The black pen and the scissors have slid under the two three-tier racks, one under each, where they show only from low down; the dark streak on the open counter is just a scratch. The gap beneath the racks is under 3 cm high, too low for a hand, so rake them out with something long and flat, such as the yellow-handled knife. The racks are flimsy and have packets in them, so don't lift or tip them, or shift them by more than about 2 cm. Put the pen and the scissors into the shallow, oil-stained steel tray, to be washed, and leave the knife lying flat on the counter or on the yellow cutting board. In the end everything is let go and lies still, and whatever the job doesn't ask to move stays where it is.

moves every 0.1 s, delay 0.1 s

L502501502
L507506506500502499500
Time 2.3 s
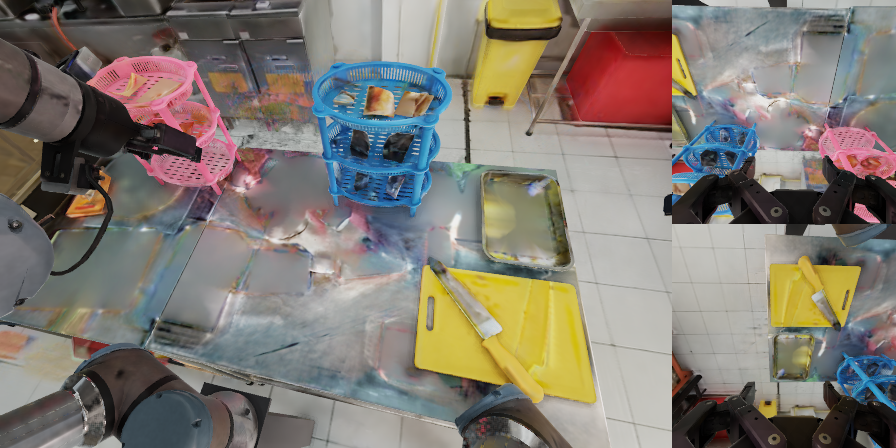C557 R603590306507589545402497520088 L426584344513587548402503522088

L514512513499505499500
L524521521498508498500
L533531529498512497500
L541541537498515496500
L547551542498519495500
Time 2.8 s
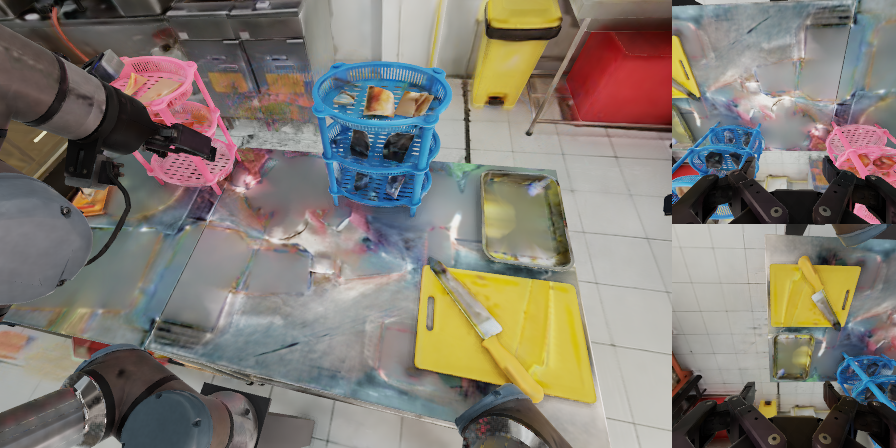C557 R603590306507589545402497520088 L432589349517587546404504528088

L551560546498522493500
L553569548499524492500
L553576548500526491500
L552583545502528490500
L548588540504529489500
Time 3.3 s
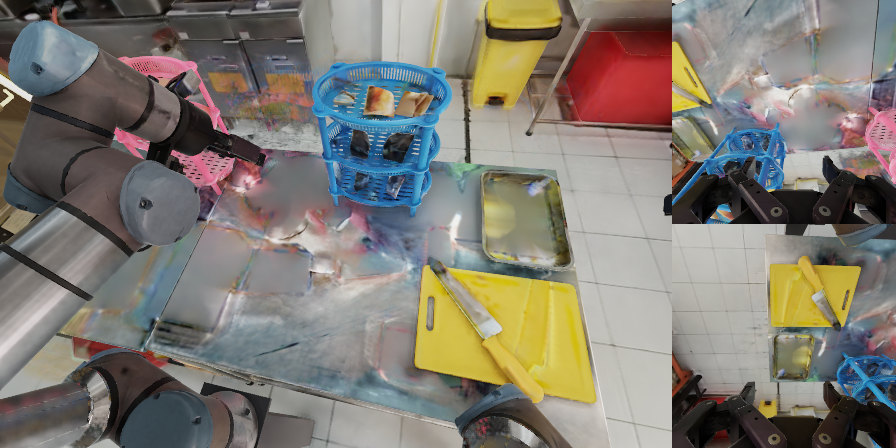C557 R603590306507589545402497520088 L447607362533586538413512549088

L544591533505530488500
L538592525507531487500
L532591516509531486500
L526588506511530485500
L520584497513529485500
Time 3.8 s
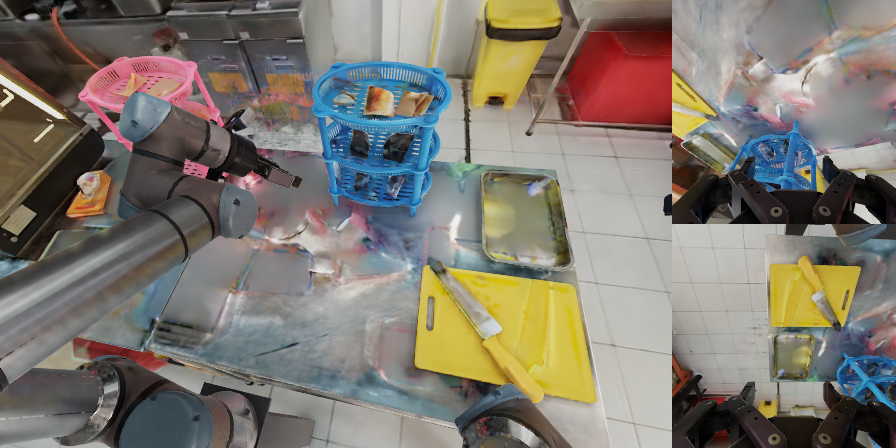C557 R603590306507589545402497520088 L461634372554579529435518574088

L515578488514528484500
L510571480515526484500
L506562473516524485500
L502554468516522485500
L500545464516520486500
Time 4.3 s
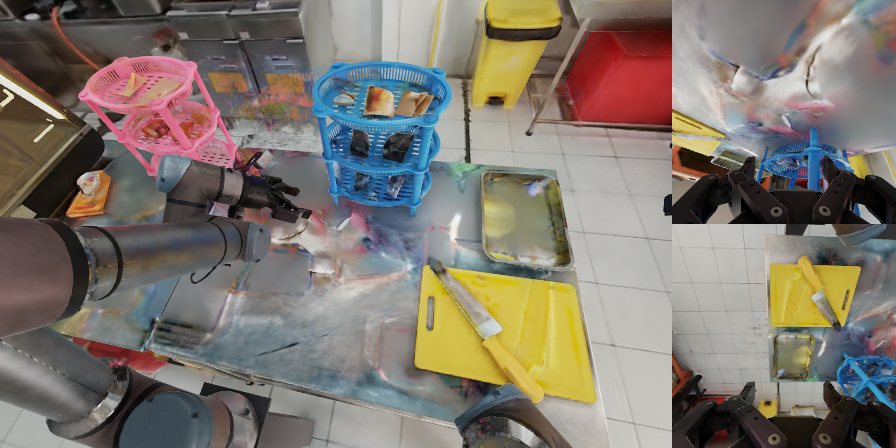C557 R603590306507589545402497520088 L466657369574565520462515591088

L498537463515517487500
L497530465514515488500
L497523468512512490500
L497517473510510492500
L498511480507507494500
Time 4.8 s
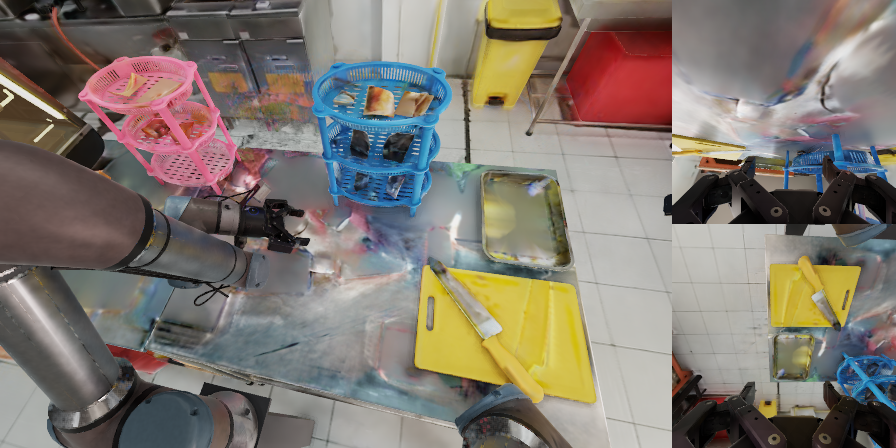C557 R603590306507589545402497520088 L465668358585551515480505598088

L498507487505504496500
L499504493503502498500
L499502496
L500501498
hold
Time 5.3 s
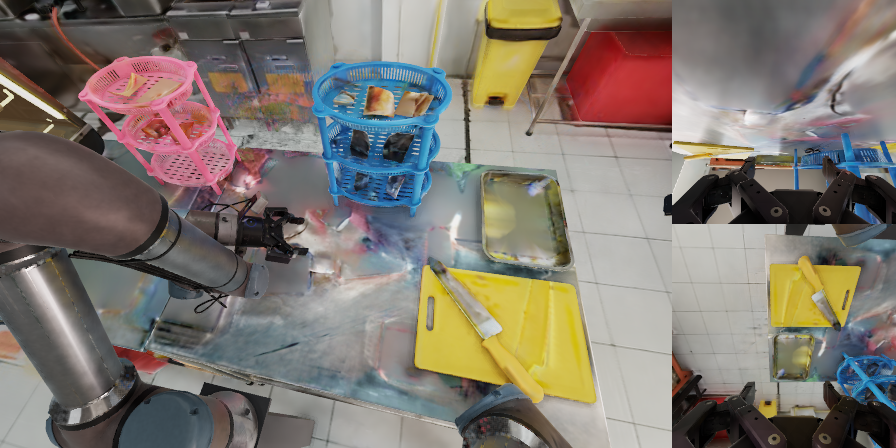C557 R603590306507589545402497520088 L465671354587547514485500599088

hold
hold
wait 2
R498505500500499500500
R492521498499495499500
R484543496497490499500
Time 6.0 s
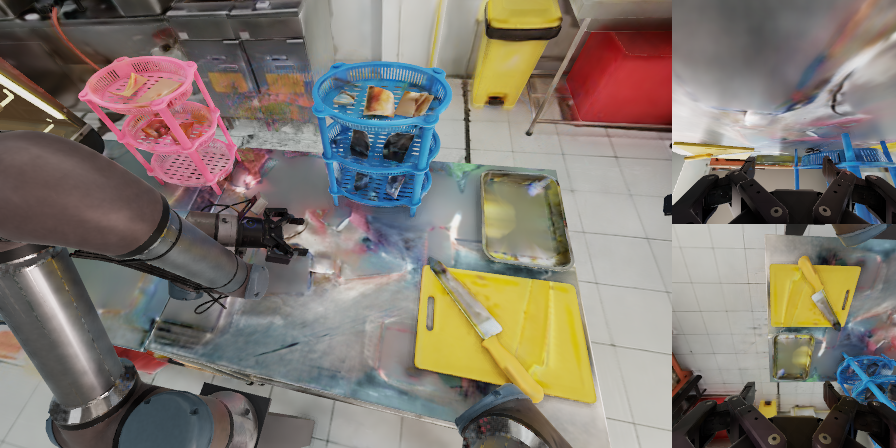C557 R603591306507589545402497520088 L465671354587547514485500599088

R473570492496483498500
R461596487494477498500
R450619481493472497500
R458597484495477498500
R451608478495475498500
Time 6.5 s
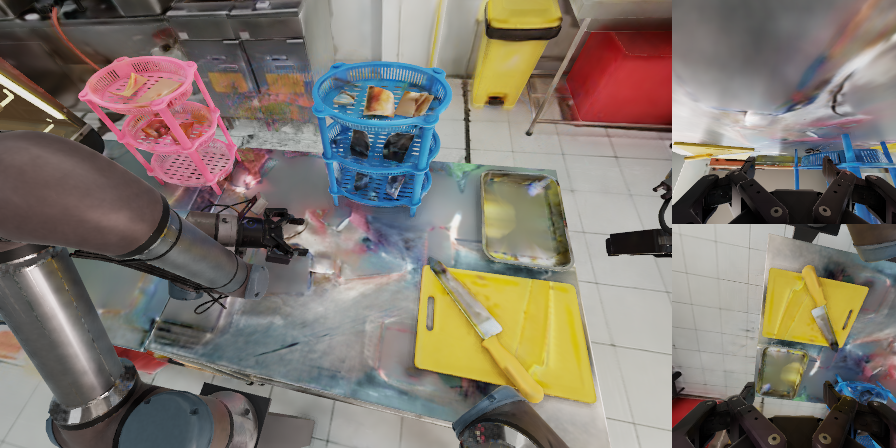C557 R594613304500591542400499502088 L465671354587547514485500599088

R445615473495473498500
R456593477496478498500
R450601471495476498500
R447603467496476499500
R445604464496475499500
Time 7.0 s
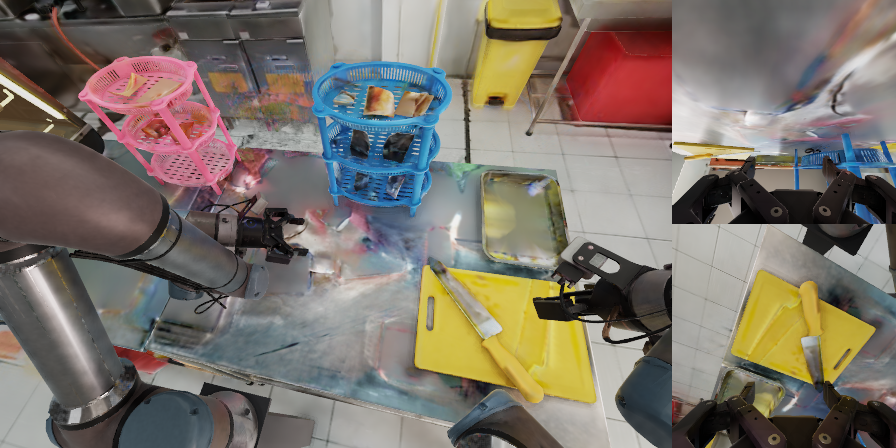C557 R579644297492593536403500477088 L465671354587547514485500599088

R448596465496477499500
R459575471497482499500
R472550480498488499500
R483529488499493500500
R491515493500496500500
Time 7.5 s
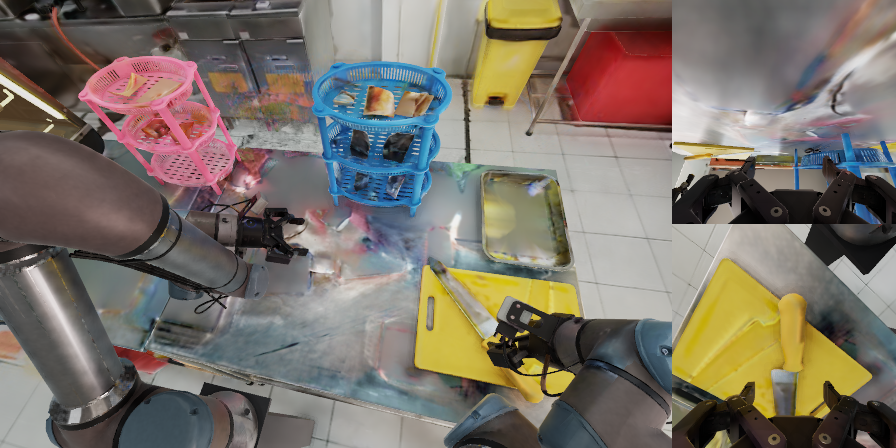C557 R565669288486594530410500457088 L465671354587547514485500599088

R496507497
R498503499
hold
hold
hold
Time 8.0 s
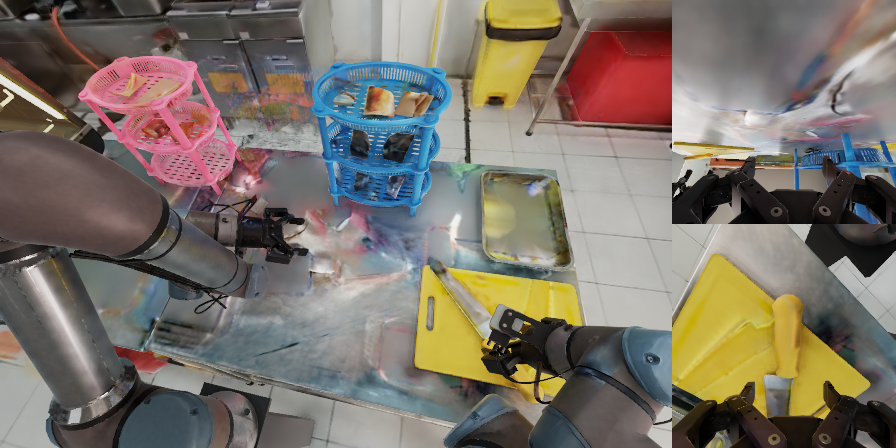C557 R564672287485594530411500455088 L465671354587547514485500599088

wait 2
R502507501
R503523501
R502538500
R500541499
R499533498
R499522498
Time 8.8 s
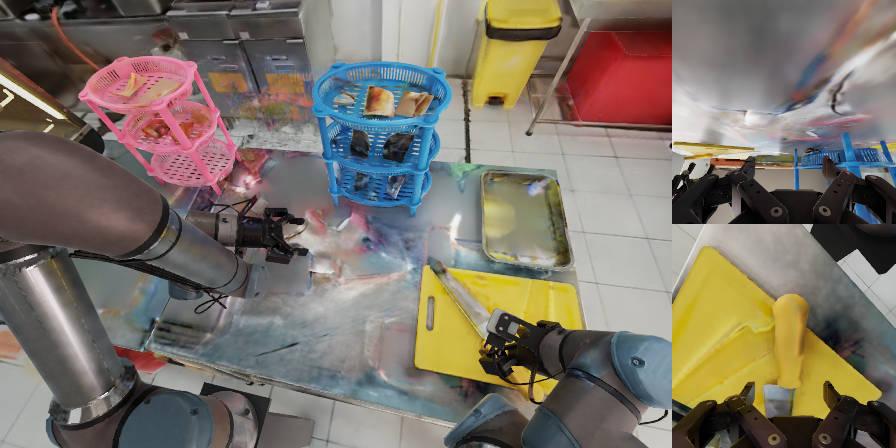C557 R564679287485594530411500455088 L465671354587547514485500599088

R499512499
R499506499
R500503500
hold
hold
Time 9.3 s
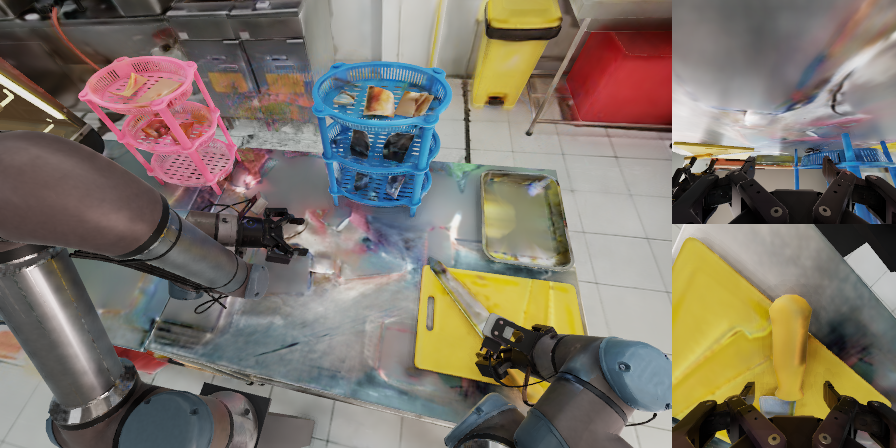C557 R564683287485594530411500455088 L465671354587547514485500599088

hold
hold
hold
hold
R500499500500500500460
R500499500500500500460
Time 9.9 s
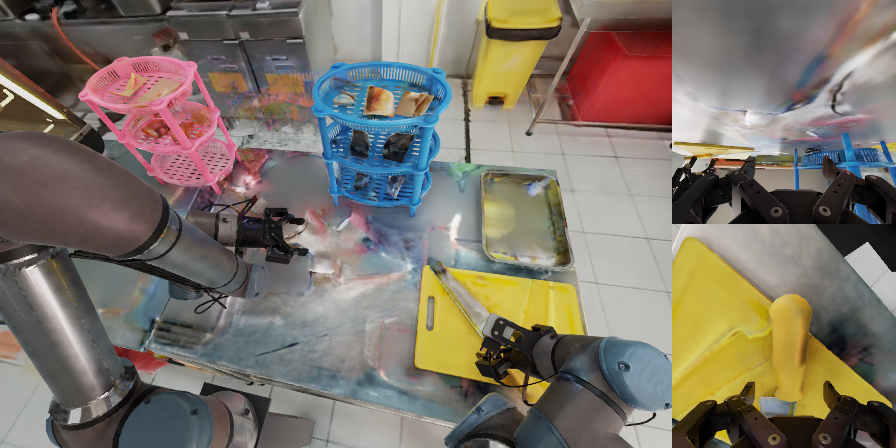C557 R564683287485594530411500455088 L465671354587547514485500599088

R500499500500500500460
hold
R500499500500500500460
R500500500500500500460
R500500500500500500460
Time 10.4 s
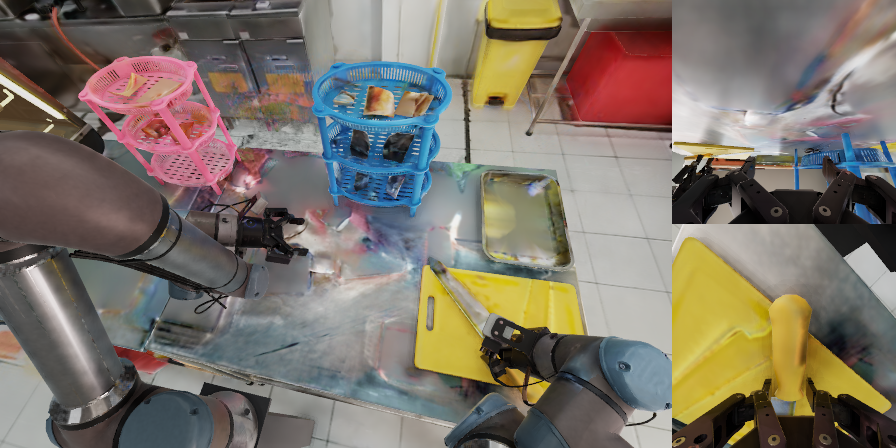C557 R564683287485594530411500455048 L465671354587547514485500599088

R500500500500500500460
R500500500500500500460
R500500500500500500460
R498488500500500500460
R495475500
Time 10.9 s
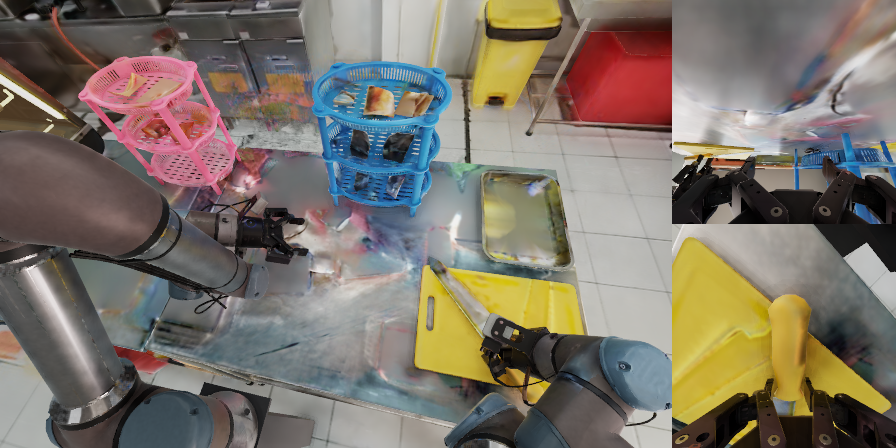C557 R564683287485594530411500455042 L465671354587547514485500599088

R478463500500507500490
R462455500500514500490
R446451500500519500490
R436449499501523500490
R436453499501522500490
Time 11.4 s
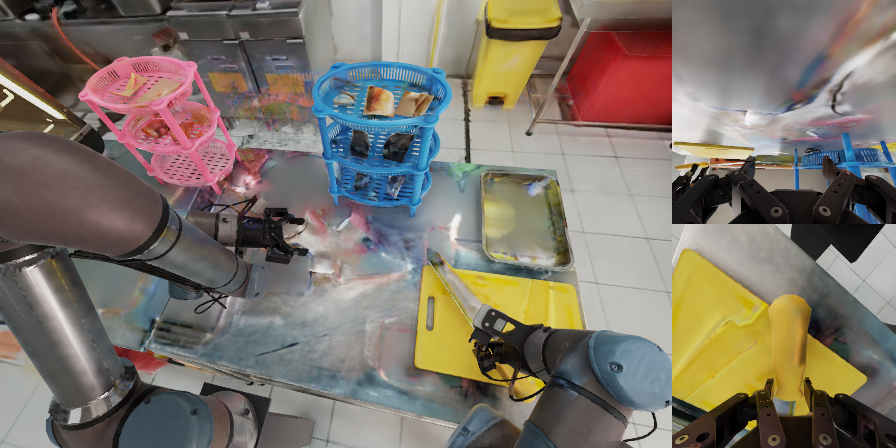C557 R556673287488594531407500463042 L465671354587547514485500599088

R440457499502521500490
R450465500502518500490
R458471500501515500490
R471480500501510500490
R482487501501506500490
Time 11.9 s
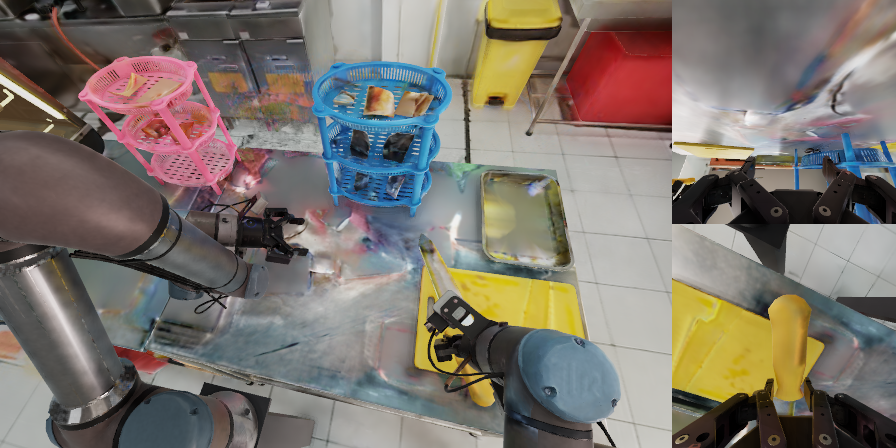C557 R540661287494594533401500483042 L465671354587547514485500599088

R490493501501503500490
R496497501
R498498500
hold
hold
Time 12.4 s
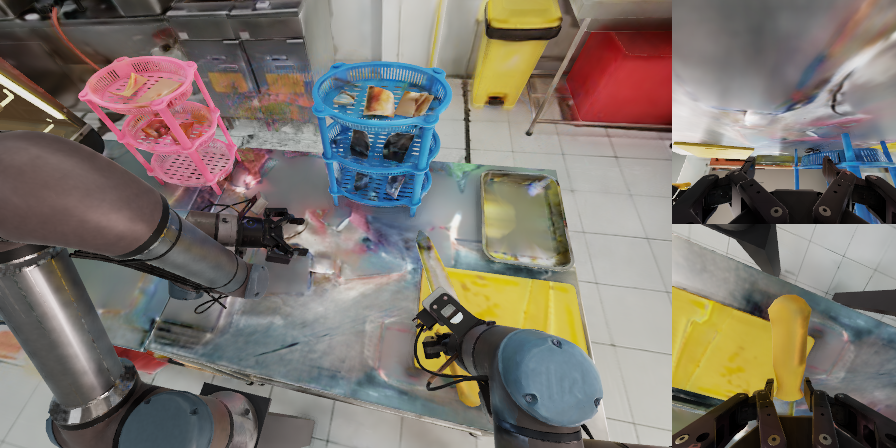C557 R536658287496594534401500487042 L465671354587547514485500599088

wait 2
R500500501499501500490
R498499504499502500490
R495498508498505500490
R490497514497507501490
R484497520496510501490
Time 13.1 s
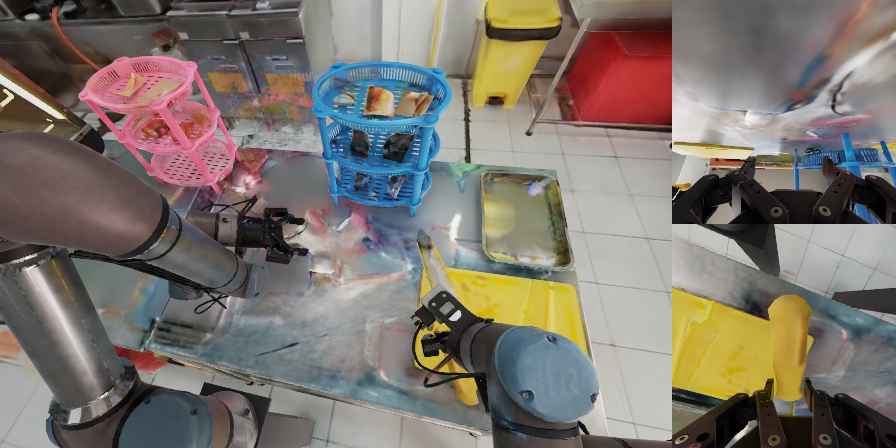C557 R536658288496594534401500489042 L465671354587547514485500599088

R478498526496513501490
R470501532496516500490
R462506537496518499490
R453512540497519499490
R444519541498520499490
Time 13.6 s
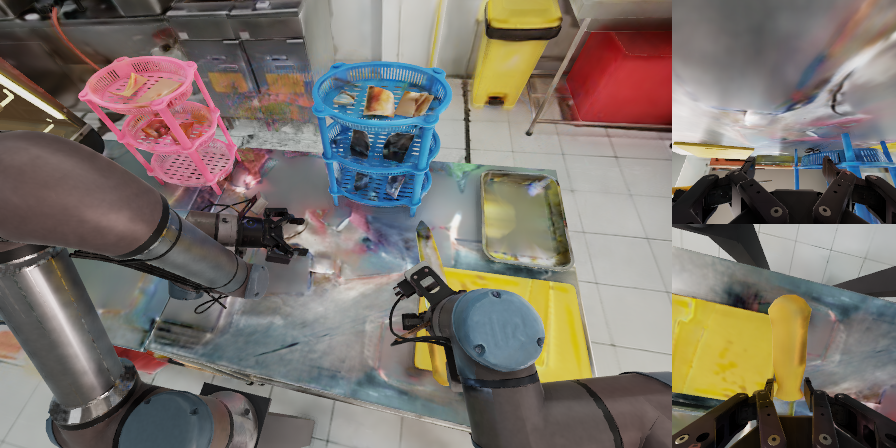C557 R529657296500595530400499503042 L465671354587547514485500599088

R435527540499521498490
R428534537501521498490
R423541532502520498490
R421546525504519498490
R422549518505518499490
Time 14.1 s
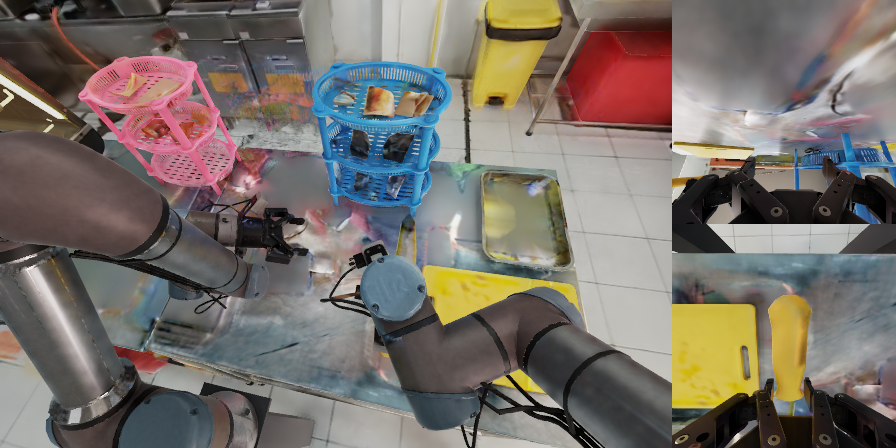C557 R510665308508596528403501524042 L465671354587547514485500599088

R426550512505516499490
R435547506505514499490
R446541502505511500490
R460531500504508500490
R475521499502505500490
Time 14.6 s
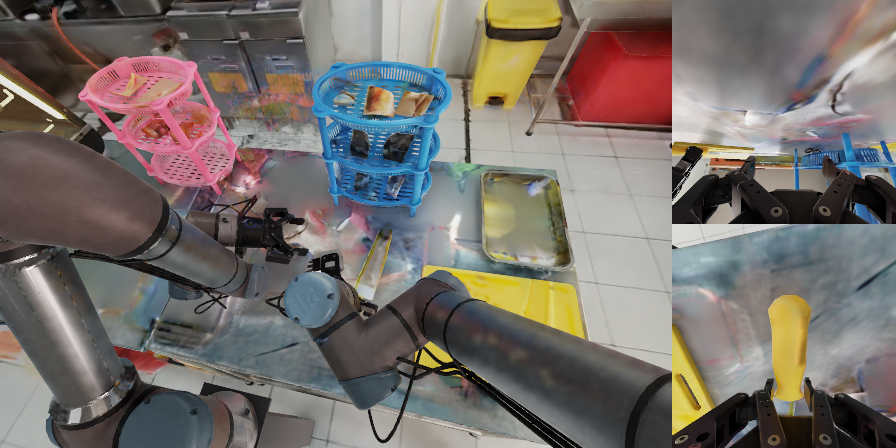C557 R489679312514594531408501540042 L465671354587547514485500599088

R486512499501503500490
R493507499
R497503499
R499502499
hold
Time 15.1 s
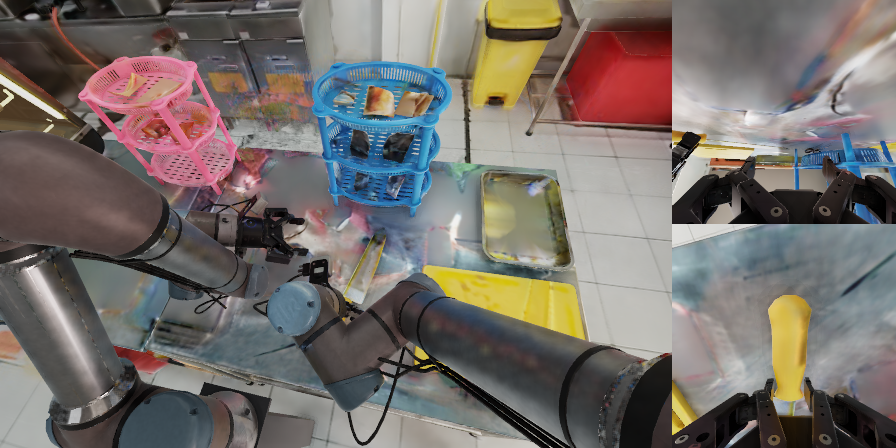C557 R484683312515593532410500543042 L465671354587547514485500599088

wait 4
R504500513
R515500547
R534499589
R555499625501500500490
R550499608
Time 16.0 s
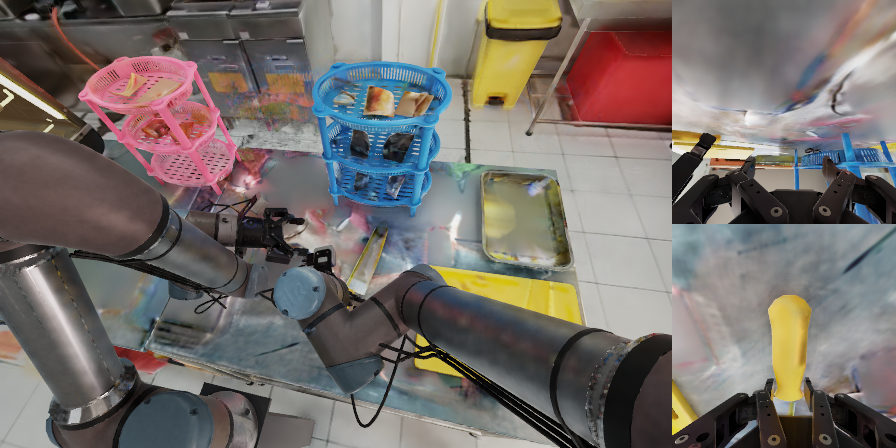C557 R487683322515593532410500543042 L465671354587547514485500599088

R561500611502500499490
R556500590
R543500565
R529500542
R516500523
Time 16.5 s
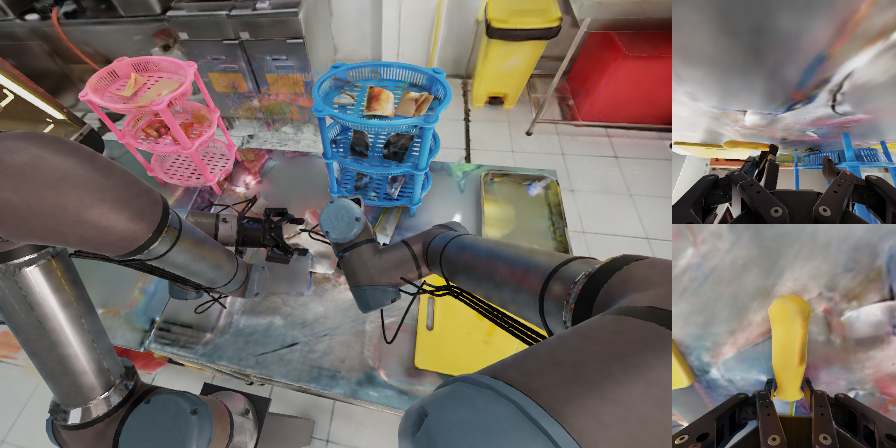C557 R503683351516593533410500543042 L465671354587547514485500599088

R508500511
R503500505
hold
R497500497
R497500496
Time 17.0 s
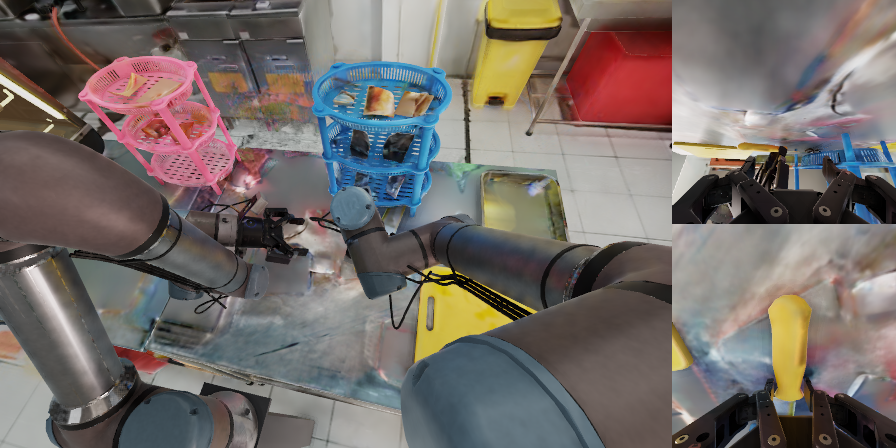C557 R507683357516593534410500543042 L465671354587547514485500599088

R496500496
R497500496
R498499496
R499499498
hold
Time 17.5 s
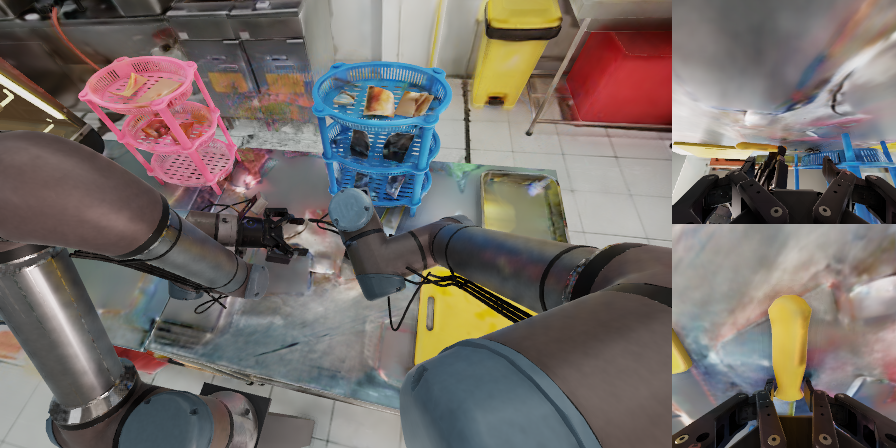C557 R506683356516593534410500543042 L465671354587547514485500599088

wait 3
R501499502498500501490
R501495502493500503490
R501490503488500506490
R501488502486500507490
R500490501489501506490
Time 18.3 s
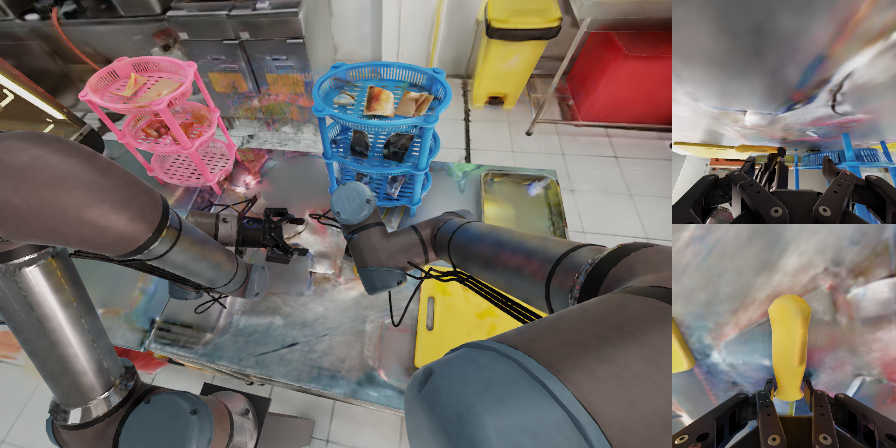C557 R506682356514595529410500543042 L465671354587547514485500599088

R500493500492501504490
R500496500496501502490
R500498500
hold
hold
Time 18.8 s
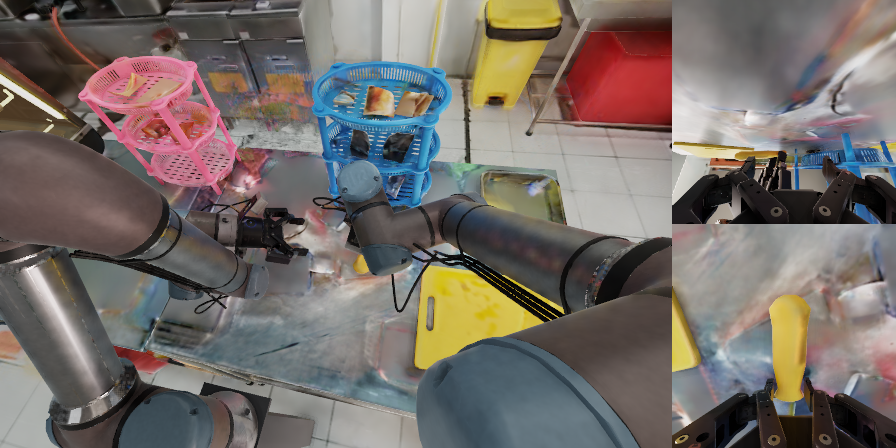C557 R507680356511597521410500543042 L465671354587547514485500599088

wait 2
R495498495499499501490
R483494482495499503490
R467487461489498507490
R450479437482498510490
R439469416477498512490
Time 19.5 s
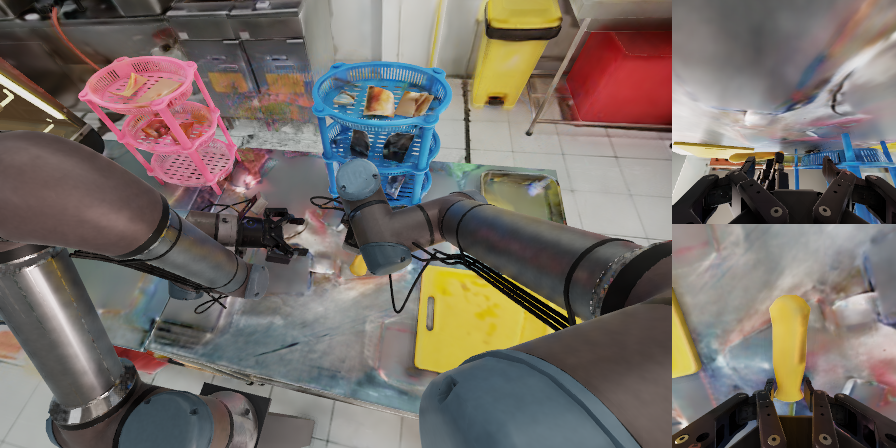C557 R503679352508598517410500543042 L465671354587547514485500599088

R434461400473499513490
R437456394472500512490
R446457399474501510490
R459464418479501507490
R473475444486501504490
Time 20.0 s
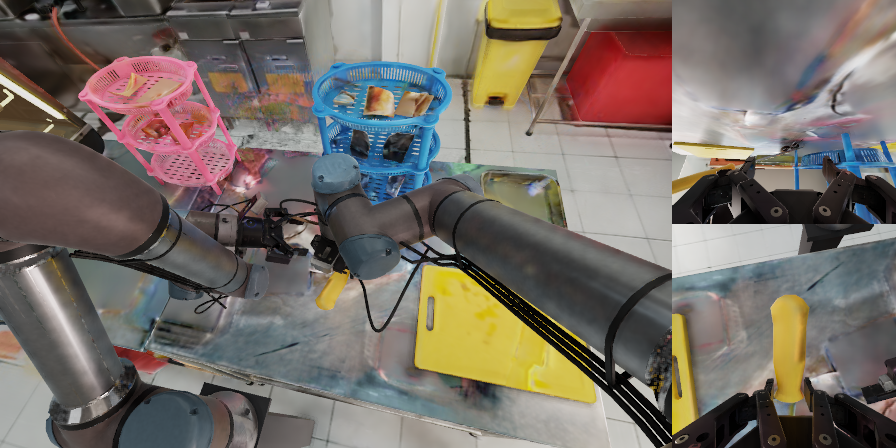C557 R485668325495599491410499543042 L465671354587547514485500599088

R484484466492500502490
R492492482496500501490
R496496491
R498498496
R499499498
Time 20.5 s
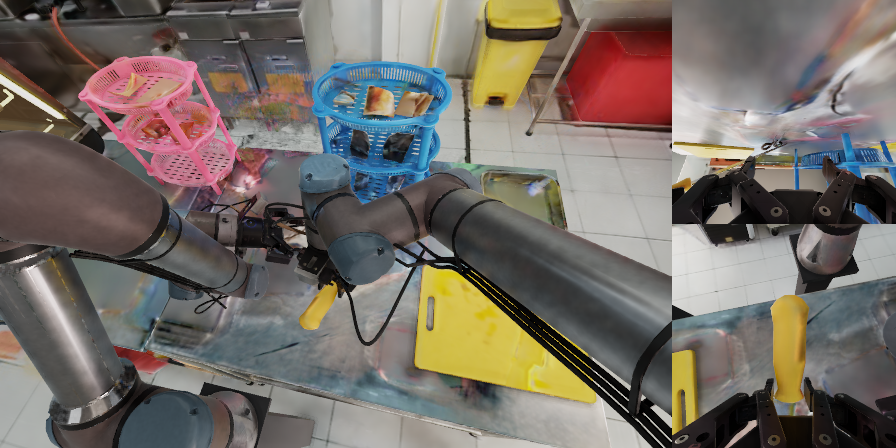C557 R479663314492598482410500543042 L465671354587547514485500599088

hold
hold
hold
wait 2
R500491501 L498488500
R499481501 L497477499
